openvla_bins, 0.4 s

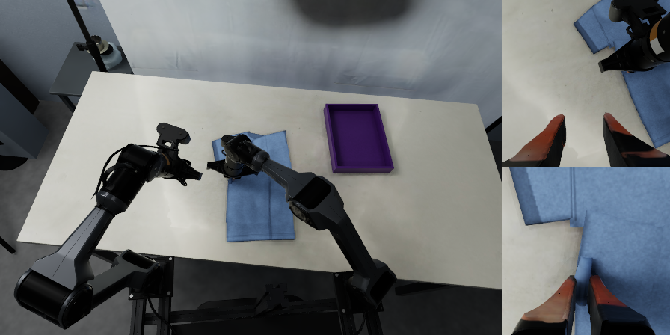R -69 28 1027, -16 37 92, 98 13 12, 13. L -192 0 820, 12 6 99, 94 32 -13, 35. Camera 952, 2 -46 -89

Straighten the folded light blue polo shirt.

164 109 89 127 108 138 0 128 128 128 128 128 128 92
